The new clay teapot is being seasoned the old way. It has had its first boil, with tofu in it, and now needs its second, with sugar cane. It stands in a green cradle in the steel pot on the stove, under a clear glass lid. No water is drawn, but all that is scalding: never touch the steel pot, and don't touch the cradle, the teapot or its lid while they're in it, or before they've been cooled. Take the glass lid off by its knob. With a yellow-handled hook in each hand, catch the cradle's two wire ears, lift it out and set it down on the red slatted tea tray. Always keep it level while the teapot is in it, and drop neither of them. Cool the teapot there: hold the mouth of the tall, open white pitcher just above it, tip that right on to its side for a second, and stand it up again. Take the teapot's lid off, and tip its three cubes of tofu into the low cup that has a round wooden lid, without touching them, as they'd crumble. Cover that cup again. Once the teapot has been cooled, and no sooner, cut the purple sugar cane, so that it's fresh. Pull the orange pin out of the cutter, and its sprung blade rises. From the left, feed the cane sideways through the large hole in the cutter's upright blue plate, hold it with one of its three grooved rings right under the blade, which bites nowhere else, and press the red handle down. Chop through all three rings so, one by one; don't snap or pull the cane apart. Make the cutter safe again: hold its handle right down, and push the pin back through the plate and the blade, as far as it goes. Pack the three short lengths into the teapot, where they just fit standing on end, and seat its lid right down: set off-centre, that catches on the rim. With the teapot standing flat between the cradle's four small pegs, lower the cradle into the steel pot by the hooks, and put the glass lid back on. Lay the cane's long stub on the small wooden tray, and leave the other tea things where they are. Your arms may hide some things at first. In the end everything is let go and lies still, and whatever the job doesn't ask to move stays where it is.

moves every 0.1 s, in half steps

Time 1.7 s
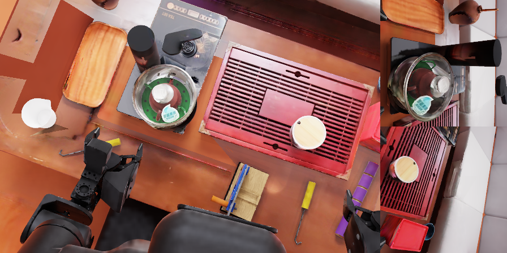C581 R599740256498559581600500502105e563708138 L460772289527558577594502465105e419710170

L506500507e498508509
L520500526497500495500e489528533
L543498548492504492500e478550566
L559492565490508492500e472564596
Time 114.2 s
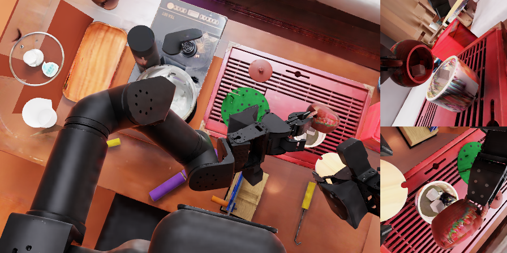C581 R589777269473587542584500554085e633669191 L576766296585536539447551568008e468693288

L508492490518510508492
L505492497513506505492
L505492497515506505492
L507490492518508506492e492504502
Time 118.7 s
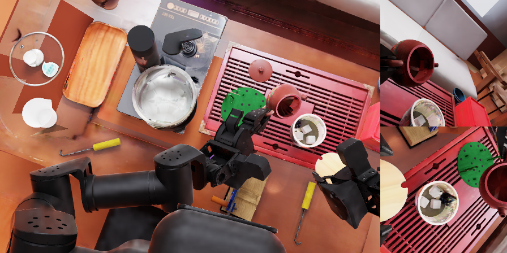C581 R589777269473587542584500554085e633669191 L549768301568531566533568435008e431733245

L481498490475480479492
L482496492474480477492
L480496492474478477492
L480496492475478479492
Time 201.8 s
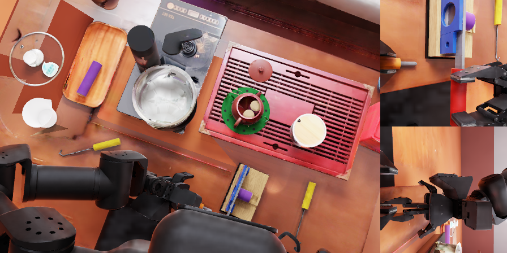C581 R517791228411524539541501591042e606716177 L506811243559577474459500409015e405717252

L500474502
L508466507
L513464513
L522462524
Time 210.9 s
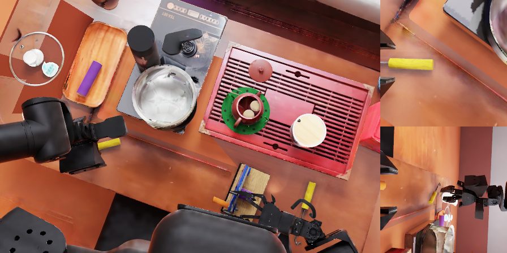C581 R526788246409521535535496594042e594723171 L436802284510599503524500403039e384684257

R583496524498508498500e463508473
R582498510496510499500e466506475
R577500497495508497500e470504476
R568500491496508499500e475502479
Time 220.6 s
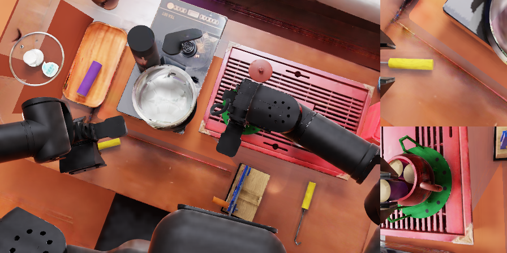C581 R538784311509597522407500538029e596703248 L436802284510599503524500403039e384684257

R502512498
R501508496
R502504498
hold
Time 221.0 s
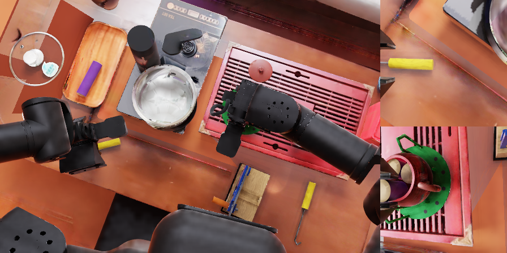C581 R538785310509597522407500538029e595703248 L436802284510599503524500403039e384684257

hold
R500500498500500500514
R500500498500500500509
R500500498500500500506
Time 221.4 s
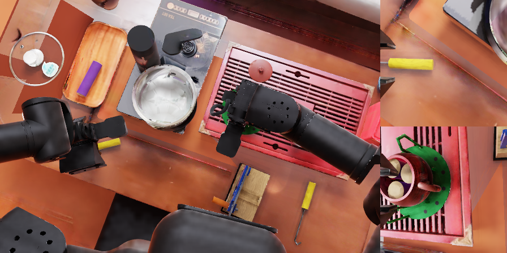C581 R538785310509597522407500538038e595703248 L436802284510599503524500403039e384684257

hold
hold
hold
R502476500
R502452500
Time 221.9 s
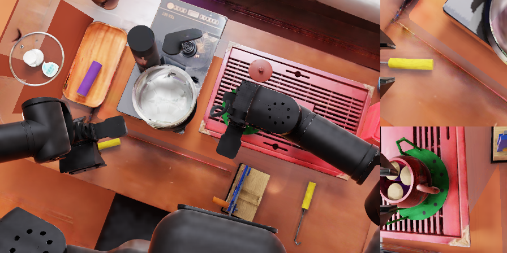C581 R538783309510597521407501538038e596703248 L436802284510599503524500403039e384684257

R497460507
R498480509
R500496502
hold
hold
R500496502
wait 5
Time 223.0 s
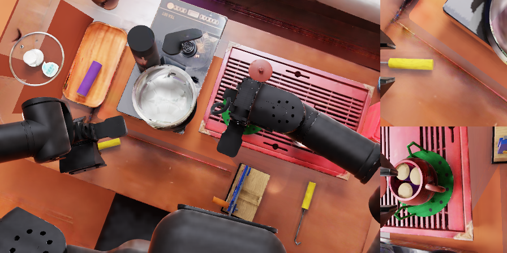C581 R538779310509597522407500538038e597702248 L436802284510599503524500403039e384684257

R493500504499504506500e500504498
R478498513497520521500e496512493
R462496525493542541500e493524485
R458494542488562558500e489534478
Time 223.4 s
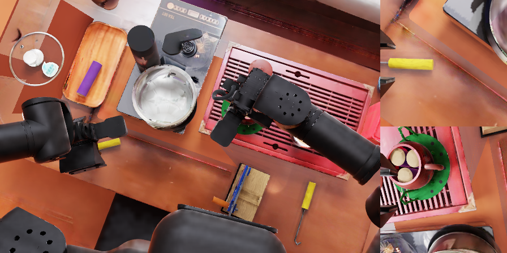C581 R532778314492598519419483556038e596705246 L436802284510599503524500403039e384684257

R470492558485578569500e487542470
R498494572481592572500e488546464
R533504575477602571500e487548458
R568522567474606565500e488548454
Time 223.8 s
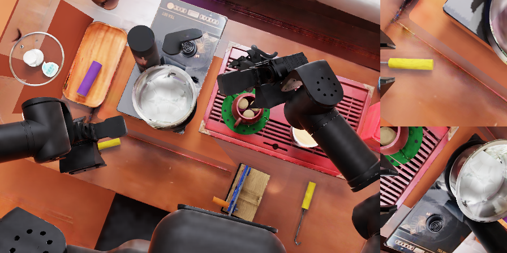C581 R533776329457587525487467594038e594713240 L436802284510599503524500403039e384684257

R596544546470604558500e489544451
R607562519468594550500e491540453
R602570498470580540500e492532457
R583564486474562528500e494524464
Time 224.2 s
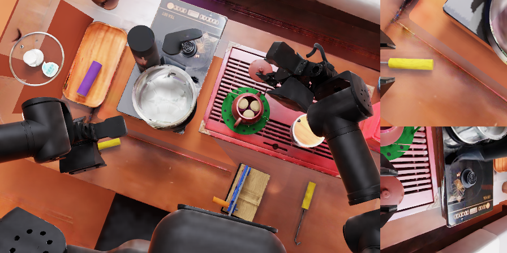C581 R553786334449577539554493584038e593719232 L436802284510599503524500403039e384684257

R549542483483536516500e495516479
R518520490493514506500e497508488
R499506496
R496504499
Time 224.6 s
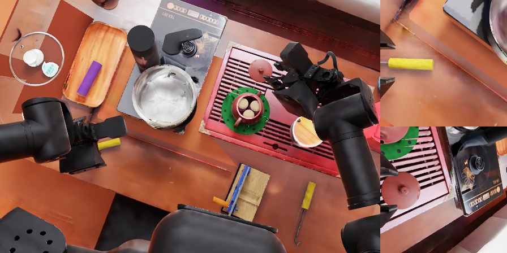C581 R558790332450577540563500578038e592721230 L436802284510599503524500403039e384684257

R498504498
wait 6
R492508508e492500508
R475524524e470500529
R457532536e453498545
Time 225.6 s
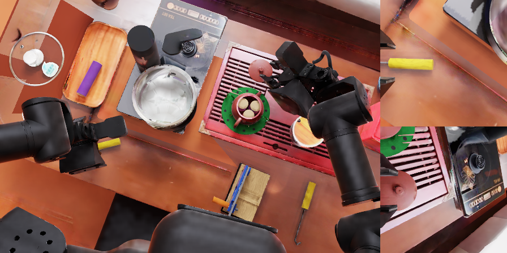C581 R556793334450577540563500578038e590721232 L436802284510599503524500403039e384684257

R459526530e460496540
R483510514e482496520
R499502504
R502498502
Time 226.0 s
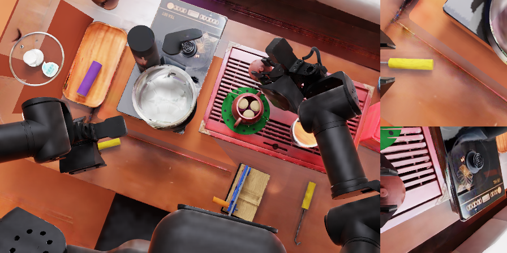C581 R551796338450577540563500578038e584721237 L436802284510599503524500403039e384684257

hold
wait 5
R500500500500500500463
R500500500500500500463
R500500500500500500476
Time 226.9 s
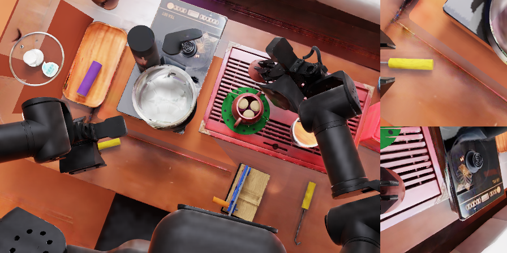C581 R551796338450577540563500578011e584721237 L436802284510599503524500403039e384684257

R500502500500500500490
R500502500500500500490
R500502500500500500490
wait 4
R503488503e508496500
R505458513504502501490e527486500
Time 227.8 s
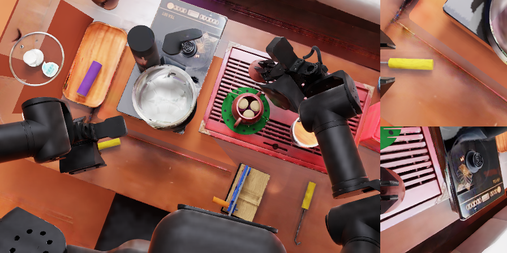C581 R551795338450577540563501577011e586720237 L436802284510599503524500403039e384684257

R506426519508502500490e551474499
R498408511506500499490e565464498
R491416488502496500490e565460496
R485436471498494498490e556464494
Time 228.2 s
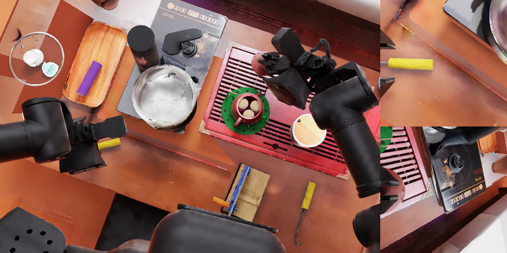C581 R551781339450576543565500576011e596714236 L436802284510599503524500403039e384684257

R490464472495494497490e538474496
R491482488e516488498
R496492499
R498496500
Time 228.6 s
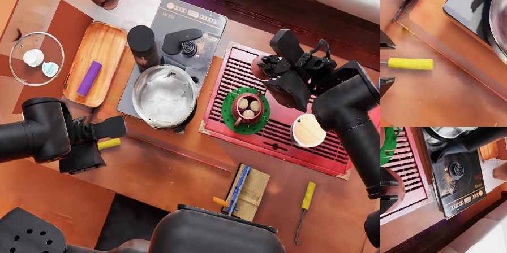C581 R550777335450577539563501578011e601711236 L436802284510599503524500403039e384684257

R498494500
R498494500
R498496502
hold
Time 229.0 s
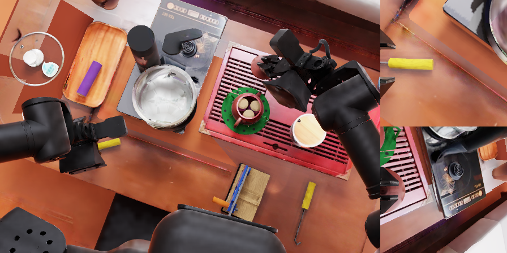C581 R550777335450577540563500578011e601711235 L436802284510599503524500403039e384684257

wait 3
R496502491e506502490
R486508466502502502490e517504474
R475516432e530506452
R465524397e537506438
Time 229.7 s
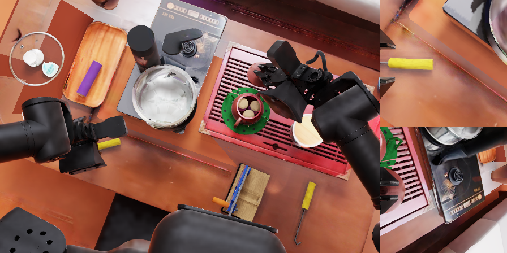C581 R547777327451576542564499577011e605712230 L436802284510599503524500403039e384684257

R458522384e539502436
R461518390e532498444
R472512420e520498463
R487508462e509500484
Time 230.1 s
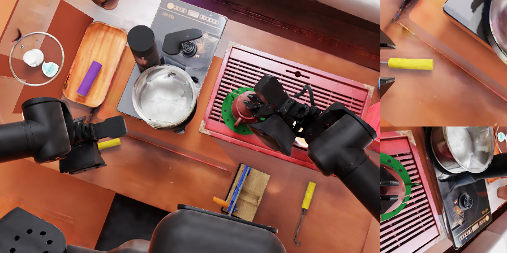C581 R540780310450576541563500577011e610711220 L436802284510599503524500403039e384684257

R497504488
hold
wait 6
R500504500
R500508500
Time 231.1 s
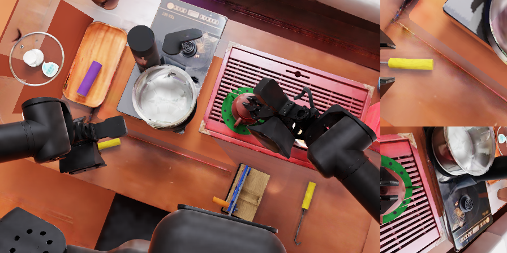C581 R540780309450576541563500577011e611711220 L436802284510599503524500403039e384684257

R500510500
R500510500
R500510500
R500512500
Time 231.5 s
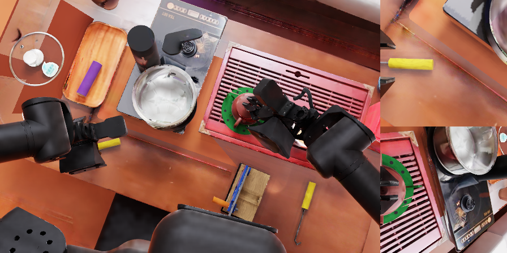C581 R540782309450576541563500577011e610712220 L436802284510599503524500403039e384684257

R500508498
R500504498
hold
hold
R500502500498498500532
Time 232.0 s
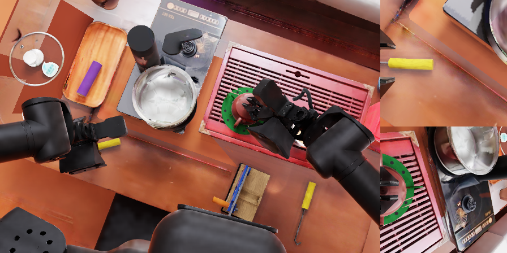C581 R540783309450576541563500578013e610712220 L436802284510599503524500403039e384684257

R500502500498498500532
R500502502500500498526
R500498502500500498508
hold
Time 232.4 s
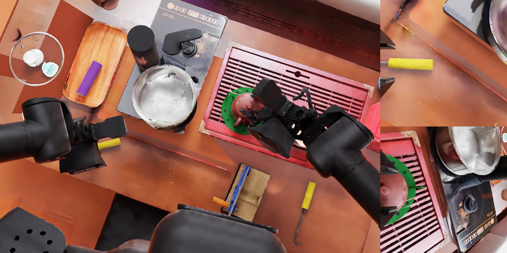C581 R540783309450577540563500578042e610712220 L436802284510599503524500403039e384684257

hold
hold
hold
R498456500
R500410500
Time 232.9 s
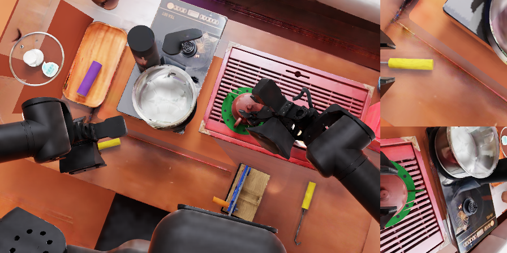C581 R540778308450578538563502578042e611711220 L436802284510599503524500403039e384684257

R502426510
R505470511
R504500499
R504502499
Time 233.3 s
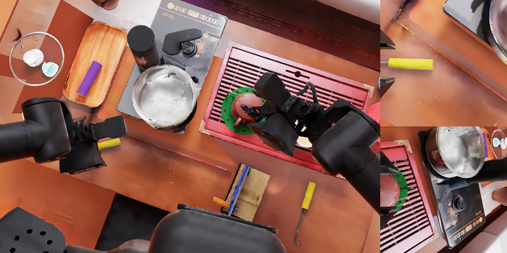C581 R540772309450577540563500578042e613709221 L436802284510599503524500403039e384684257

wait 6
R500502498e502500498
R497506488499504504500e507496492
R495514477497508507500e511492485
R496524462493510508500e516490480
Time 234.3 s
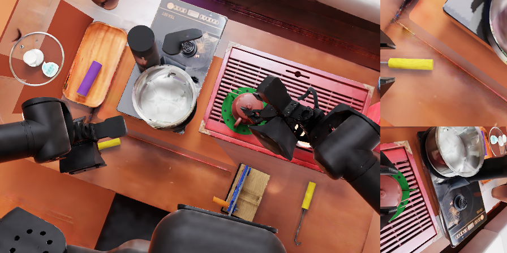C581 R540773307450576542566503575042e614707219 L436802284510599503524500403039e384684257

R497528449492514508500e520486477
R505534441488520509500e524482472
R514540433484528510500e526478468
R529544428481536506500e527474465
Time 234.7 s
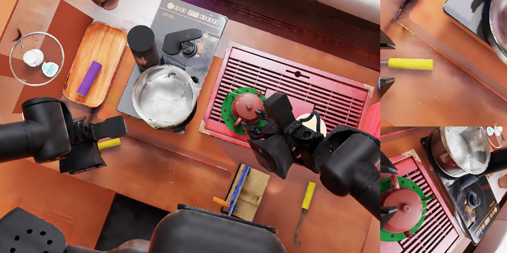C581 R541778298451575544576512563042e618704214 L436802284510599503524500403039e384684257

R542550421476540503500e527472463
R557554414471546500500e526470461
R571556406467550497500e526468461
R583558395463552492500e524466462
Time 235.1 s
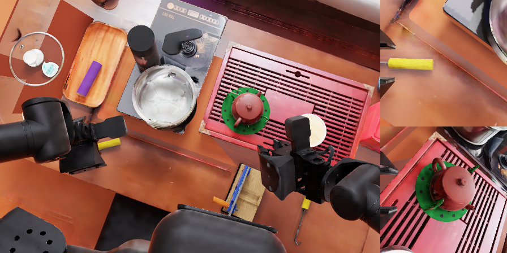C581 R553788282466584543593522530042e624698206 L436802284510599503524500403039e384684257

R592556389462552486500e520466463
R591550383462550484500e519468465
R588542382461546482500e515468468
R579532384463540482500e512472473
